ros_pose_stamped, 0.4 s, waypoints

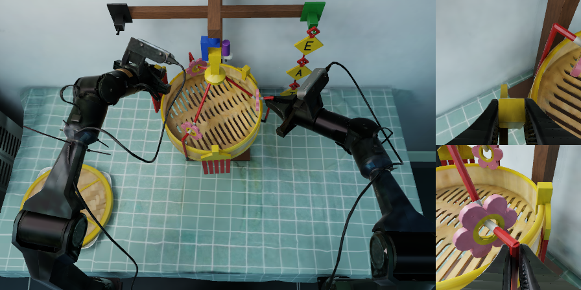R 422 -133 273, 59 75 -32, 79 -62 0, 6. L 495 147 301, 69 -33 -64, -48 -88 -6, 17. Camera 0 -10 949, 41 1 -91, 0 -100 -1
right_pose: {position: {x: 0.4219, y: -0.1326, z: 0.2727}, orientation: {x: -0.729, y: -0.356, z: -0.526, w: 0.254}}
right_gripper: {position: 0.0059}
left_pose: {position: {x: 0.4950, y: 0.1465, z: 0.3006}, orientation: {x: 0.875, y: -0.236, z: 0.416, w: 0.076}}
left_gripper: {position: 0.0173}

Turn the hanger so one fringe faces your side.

right_pose: {position: {x: 0.4220, y: -0.1334, z: 0.2732}, orientation: {x: -0.730, y: -0.355, z: -0.526, w: 0.255}}
right_gripper: {position: 0.0037}
left_pose: {position: {x: 0.4950, y: 0.1465, z: 0.3006}, orientation: {x: 0.875, y: -0.236, z: 0.415, w: 0.077}}
left_gripper: {position: 0.0018}
